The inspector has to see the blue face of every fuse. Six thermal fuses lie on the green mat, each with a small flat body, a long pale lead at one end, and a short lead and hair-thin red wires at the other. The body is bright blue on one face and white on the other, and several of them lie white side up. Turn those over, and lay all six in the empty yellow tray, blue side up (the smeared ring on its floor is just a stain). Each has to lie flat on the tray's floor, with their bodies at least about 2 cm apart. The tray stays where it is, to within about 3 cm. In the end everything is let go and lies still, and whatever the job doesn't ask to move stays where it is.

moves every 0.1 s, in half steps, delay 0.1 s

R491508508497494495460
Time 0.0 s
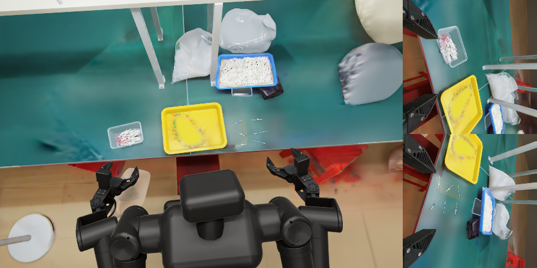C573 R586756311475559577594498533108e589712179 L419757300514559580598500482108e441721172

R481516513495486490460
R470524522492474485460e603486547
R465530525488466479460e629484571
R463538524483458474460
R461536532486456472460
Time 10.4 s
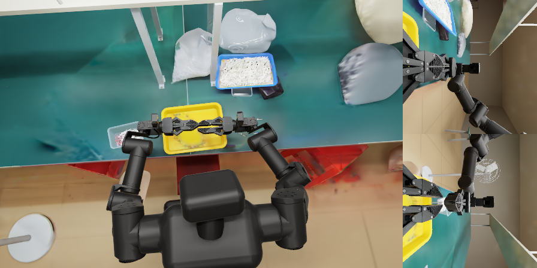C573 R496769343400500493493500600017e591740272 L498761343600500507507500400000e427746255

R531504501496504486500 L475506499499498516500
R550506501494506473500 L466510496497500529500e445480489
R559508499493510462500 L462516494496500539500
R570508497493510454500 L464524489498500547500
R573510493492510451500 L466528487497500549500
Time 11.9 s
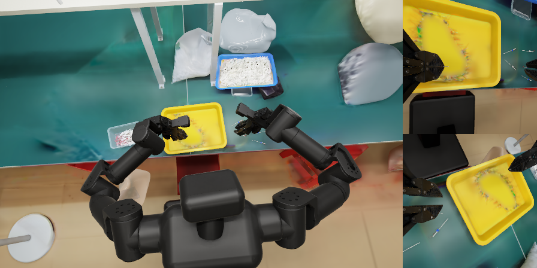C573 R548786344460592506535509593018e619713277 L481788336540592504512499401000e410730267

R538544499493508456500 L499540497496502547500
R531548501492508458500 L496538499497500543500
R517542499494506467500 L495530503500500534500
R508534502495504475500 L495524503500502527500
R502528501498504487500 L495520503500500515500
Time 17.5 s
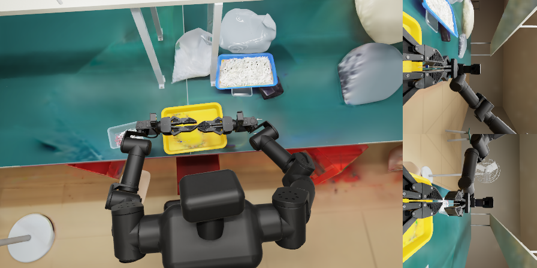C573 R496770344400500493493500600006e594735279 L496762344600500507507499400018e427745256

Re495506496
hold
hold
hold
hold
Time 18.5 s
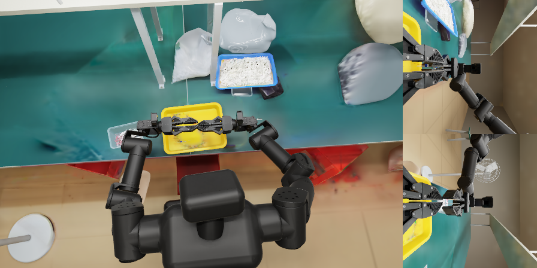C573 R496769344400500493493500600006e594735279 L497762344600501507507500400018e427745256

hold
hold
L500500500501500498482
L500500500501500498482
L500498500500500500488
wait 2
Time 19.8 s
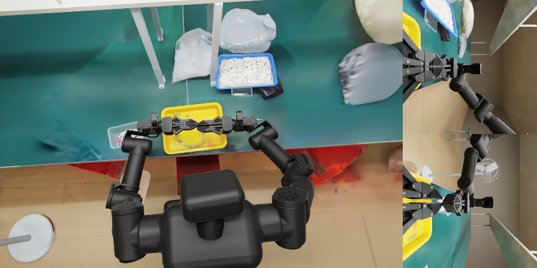C573 R496770344400500493493500600012e594735279 L497762344600500507507500400000e427745256

hold
R518500502500500494500 L488504498500498506500
R539502504502500486500 L477506499500498515500
R565506512504500472500 L468512501497500529500
R581508517504498461500 L465516499496500539500
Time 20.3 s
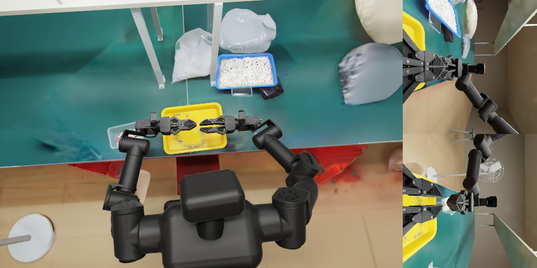C573 R501770345401508493493500600018e599732279 L494763344599508508508499400000e423744255

R595506523505498456500 L466520500496500545500
R602508528507498452500 L468528501497500549500
R604512528507500450500 L472534504497500549500
R604510530507500450500e542446499 L475536505497500549500
R602514530505498449500e529458501 L482538505497500549500
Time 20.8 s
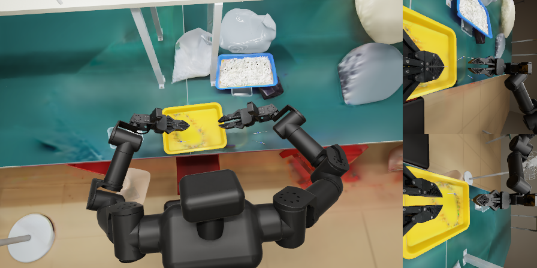C573 R526775350413549493492500600018e616716280 L486772345587549507509498400000e412738256

R600510535507500452500 L484538503497500549500
R599514537507500452500 L488540505497500549500
R601518533505500451500 L490542505497502549500
R597522532505498451500 L494542505497502549500
R597526532507498452500 L499542504495500549500
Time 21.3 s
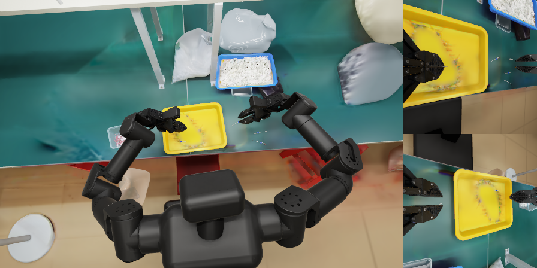C573 R552781358444583495491500600018e620706282 L480784346556583505511499401000e410732266

R592532533505500451500 L501540503495502549500
R591538530505500451500 L499542504497502551500
R575544528505498456500e477514520 L496542505496500547500
R567550521503500457500e471522520 L499538504497500543500
R539550510501502469500 L494530505498500535500
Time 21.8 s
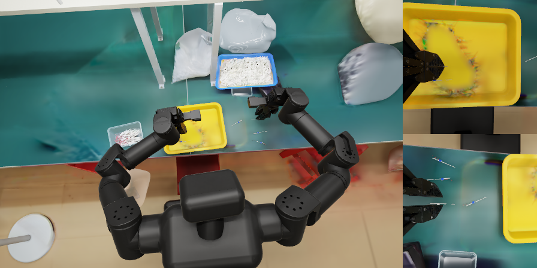C573 R576791366486599500489499599018e617705287 L479795346516599501512499401000e420727281

R523544507501500477500 L499522504498502527500
R513534506500500487500 L494520506500500515500
R506526502 L499520504
R504512501 L497512503
R503504499 L501506498
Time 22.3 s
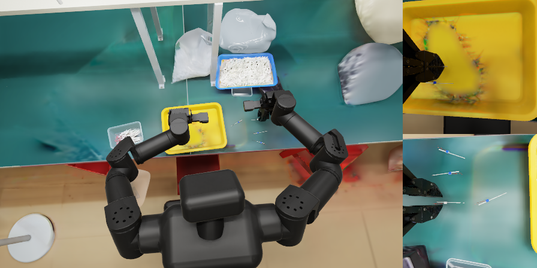C573 R581800367499600500490500599018e612709290 L479800346500600500512500401000e428725287

hold
hold
R496516499 L499512502
R492530498 L499522504
R493534496 L500524500
R499528497 L500520500
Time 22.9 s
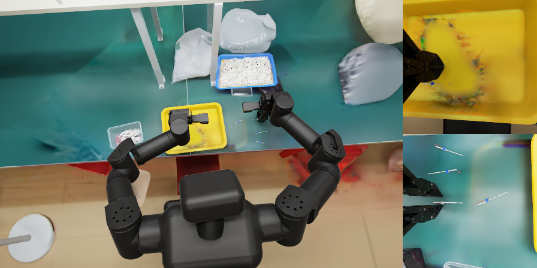C573 R580804367499600500490500599018e611710290 L479803347500600500512500401000e429726287

R500520500 L500514500
R501514498 L501512498
R500510500 L500508500
R502506501 L500506500
R501506498501502498488 L500502500499500502514
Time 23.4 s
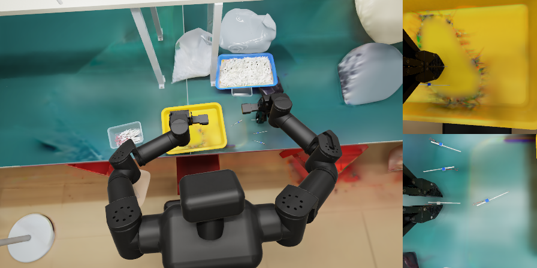C573 R580808367499600500490500599018e609712290 L479806346500600500512500401000e430728286

R501506498501502498488 L502500501500500500514
R502504494498500499492 L499500502502500501511
R502506492
R502506494
R502506494
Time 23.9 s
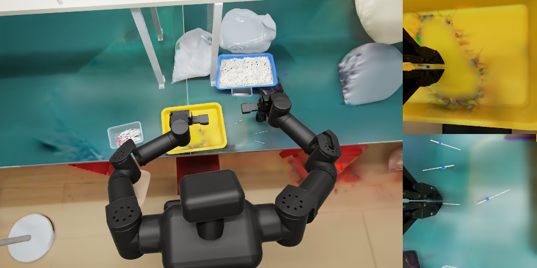C573 R580808368500600501490499600006e609712290 L479806347500600500512500401012e430728286

R502506494
R500486494498500508507 L500488500500500494505
R498466493498500514500 L502476501500500485505
R493434496498502527500 L501462503503500471500
R479416493499502537500 L504456501504500461500
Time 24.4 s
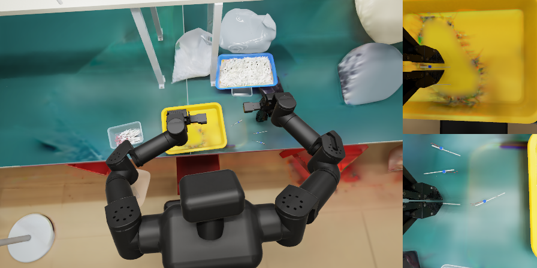C573 R578803366491600499490501599006e612710289 L479803346508600500511500401016e426728283

R457416489499502544500 L502450501506498454500
R433424479498502547500 L504446501505500449500
R417438472498500547500 L500446500505500449500
R411448470496500547500e509522471 L499444502505498451500
R404460466495500549500e500534473 L501446498505498451500
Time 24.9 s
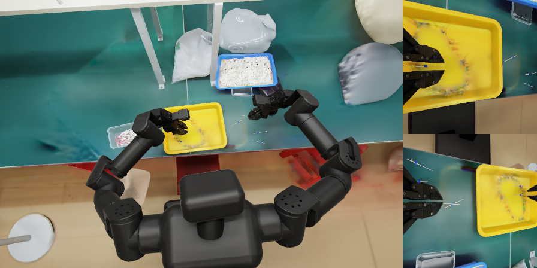C573 R561784361452587497491499600006e619707282 L481790346549587504510499400017e412731269

R397468466495502551500 L500446500505498451500
R398474464495502551500 L500450500505498451500
R396476465495500551500 L502450501505498451500
R397482466495500549500 L507452498503498451500
R397482468495502549500 L513452498503500451500
